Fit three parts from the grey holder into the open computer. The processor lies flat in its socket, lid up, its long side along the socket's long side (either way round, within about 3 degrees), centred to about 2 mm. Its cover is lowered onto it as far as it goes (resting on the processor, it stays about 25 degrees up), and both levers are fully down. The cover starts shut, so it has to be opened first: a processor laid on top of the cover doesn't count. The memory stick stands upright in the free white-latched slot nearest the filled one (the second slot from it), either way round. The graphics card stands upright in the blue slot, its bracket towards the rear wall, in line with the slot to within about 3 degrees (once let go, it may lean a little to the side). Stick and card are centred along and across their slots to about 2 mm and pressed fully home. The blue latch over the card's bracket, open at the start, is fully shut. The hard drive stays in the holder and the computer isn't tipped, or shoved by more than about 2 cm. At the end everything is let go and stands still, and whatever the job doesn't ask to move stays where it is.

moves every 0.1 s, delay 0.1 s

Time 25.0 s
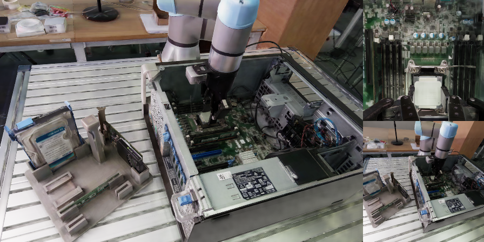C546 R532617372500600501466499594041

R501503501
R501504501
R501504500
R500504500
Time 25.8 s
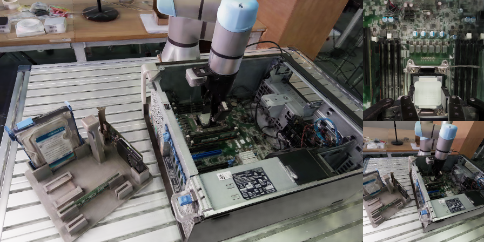C546 R532619372500600501466499594041

R500502500
hold
hold
hold
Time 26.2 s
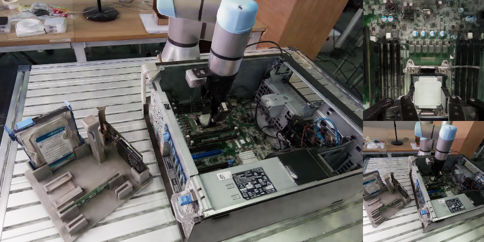C546 R532620372500600501466499594041

hold
R500500500499500500514
R500500500499500500511
R500500500499500500511
R500499500499500500511
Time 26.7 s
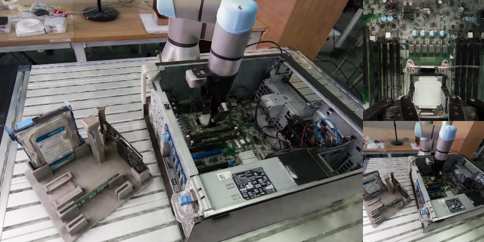C546 R533620372500600500466500594044

R499499500500500500507
hold
hold
hold
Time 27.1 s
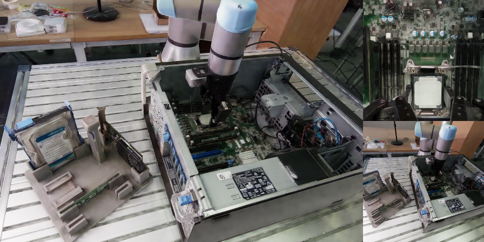C546 R532620372500600500466500594052

hold
hold
hold
hold
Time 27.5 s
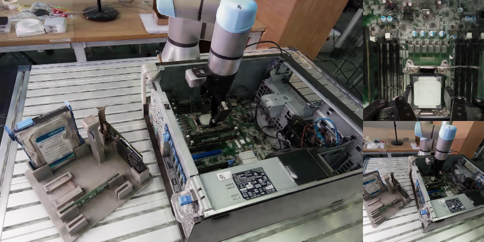C546 R532620372500600500466500594053

R500497499
R500495500
R500484500
R500474500
R500467500
R500463500
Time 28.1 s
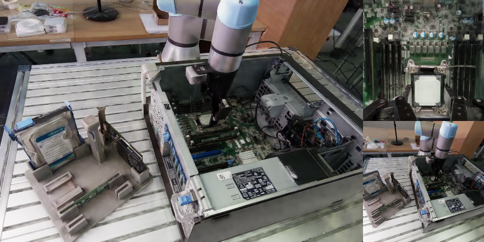C546 R532617372500600500466500594053

R501469500
R501475501
R501483501
R501490501
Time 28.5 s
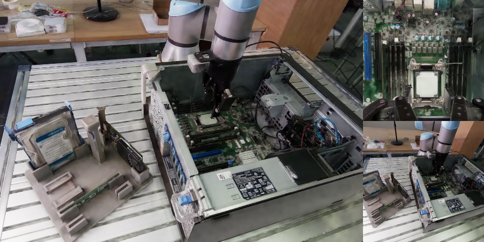C546 R532609372500600500467500594053

R500494500
R500497500
hold
hold
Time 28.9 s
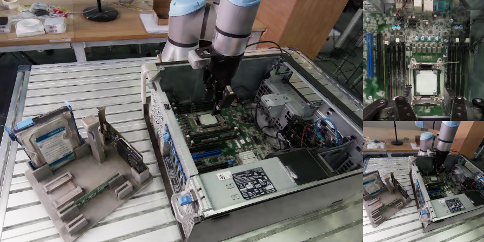C546 R532607372500600500467500594053

hold
hold
R503493501500486500482
R505485501500472500482
R509480502500459500464
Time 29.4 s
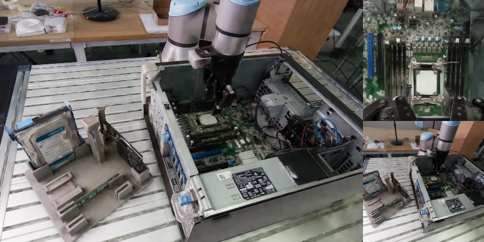C546 R532606372500600500464500593052

R511476503500450500465
R515479504500446500473
R517483505500443500477
R521488507500442500487
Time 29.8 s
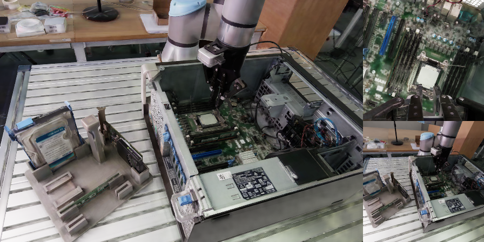C546 R535601373500600500431500573018

R523493507500442500490
R525496508500442500491
R527498508500442500491
R527503509500444500493
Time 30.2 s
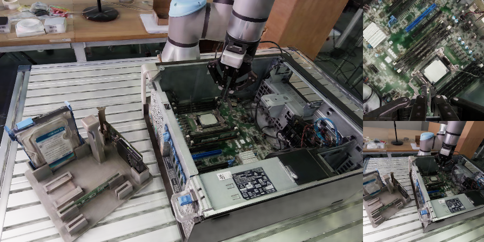C546 R540599375500600500405500532007

R527507509500446500493
R525515508501453500500
R523522508501459500500
R518521507501471500500
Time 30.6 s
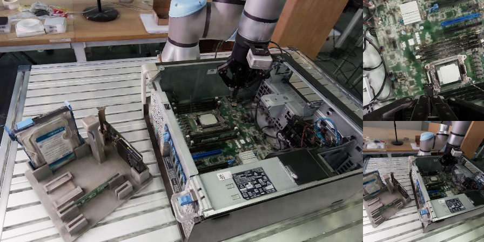C546 R547600377500600500401500488000

R513519505501481500500
R508513504500490500500
R505508502500495500500
R503505502
